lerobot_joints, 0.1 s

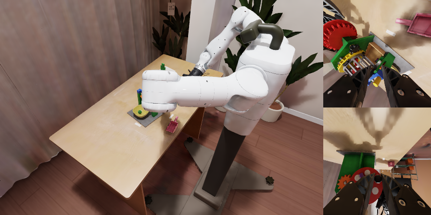R joints 15 -40 -71 -96 -107 34 -26, 368 -118 108, 14 85 -50, -99 17 0, 16. L joints -22 -40 48 -125 14 19 -26, 411 85 152, 49 -34 -80, -30 79 -53, 28. Camera -54 745 856, 41 -59 -69, -82 -57 0
{"right_j1.pos": 15.2, "right_j2.pos": -40.0, "right_j3.pos": -71.0, "right_j4.pos": -95.5, "right_j5.pos": -106.8, "right_j6.pos": 34.4, "right_j7.pos": -26.4, "right_grip.pos": 18, "left_j1.pos": -21.8, "left_j2.pos": -40.4, "left_j3.pos": 48.1, "left_j4.pos": -125.0, "left_j5.pos": 14.2, "left_j6.pos": 18.9, "left_j7.pos": -26.3, "left_grip.pos": 32}

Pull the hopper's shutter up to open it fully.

{"right_j1.pos": 17.1, "right_j2.pos": -39.0, "right_j3.pos": -71.8, "right_j4.pos": -97.3, "right_j5.pos": -107.2, "right_j6.pos": 33.6, "right_j7.pos": -26.2, "right_grip.pos": 0, "left_j1.pos": -21.8, "left_j2.pos": -40.4, "left_j3.pos": 48.1, "left_j4.pos": -125.0, "left_j5.pos": 14.2, "left_j6.pos": 18.9, "left_j7.pos": -26.3, "left_grip.pos": 33}
